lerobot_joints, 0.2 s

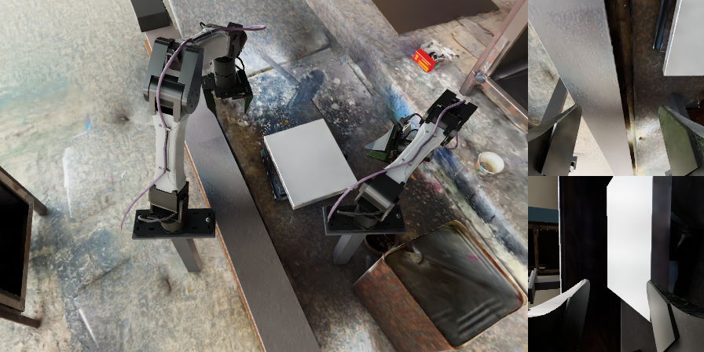R joints -45 172 107 -67 -68 -61, 327 -369 234, 48 83 -28, 12 -38 -92, 59. L joints -21 116 88 -58 -2 -34, 337 108 436, 7 1 -100, 24 -97 0, 80. Camera -387 54 1296, 50 -4 -86, -3 -100 3
{"right_j1.pos": -44.9, "right_j2.pos": 172.0, "right_j3.pos": 106.9, "right_j4.pos": -66.8, "right_j5.pos": -68.5, "right_j6.pos": -61.3, "right_grip.pos": 68, "left_j1.pos": -20.5, "left_j2.pos": 115.9, "left_j3.pos": 87.9, "left_j4.pos": -58.5, "left_j5.pos": -2.2, "left_j6.pos": -34.4, "left_grip.pos": 92}

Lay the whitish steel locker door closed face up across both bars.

{"right_j1.pos": -44.8, "right_j2.pos": 171.7, "right_j3.pos": 106.7, "right_j4.pos": -67.0, "right_j5.pos": -68.9, "right_j6.pos": -60.5, "right_grip.pos": 69, "left_j1.pos": -20.5, "left_j2.pos": 115.9, "left_j3.pos": 87.9, "left_j4.pos": -58.5, "left_j5.pos": -2.2, "left_j6.pos": -34.4, "left_grip.pos": 92}
